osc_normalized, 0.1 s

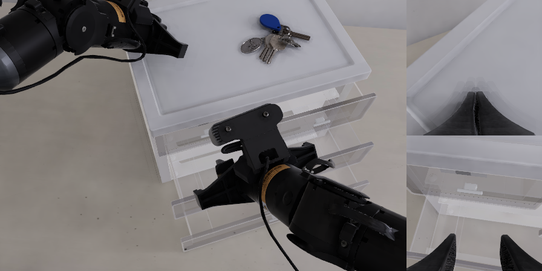R 242 -44 200, 57 35 -74, 51 -86 -2, 38. L 438 91 242, 64 -32 -70, -45 -90 0, 0. Camera 7 -19 697, 48 4 -88, 9 -100 0

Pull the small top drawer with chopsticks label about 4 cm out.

[0.025, 0.028, -0.002, 0.005, -0.015, -0.035, 0.08, 0.000, 0.000, 0.000, 0.000, 0.000, 0.000, 1.00]
